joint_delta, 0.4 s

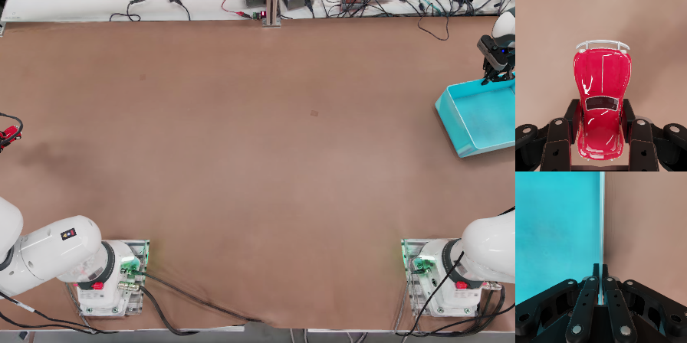R joints -16 32 -4 -99 -2 126 -120, 603 -743 102, -10 -3 -99, 97 23 -10, 5. L joints 27 21 18 -123 -14 143 104, 409 930 92, 3 0 -100, -75 -66 -2, 40. Camera -49 35 1036, 33 2 -94, 0 -100 -2

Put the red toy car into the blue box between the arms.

R501481499504499467502495 L478435523499561430443460
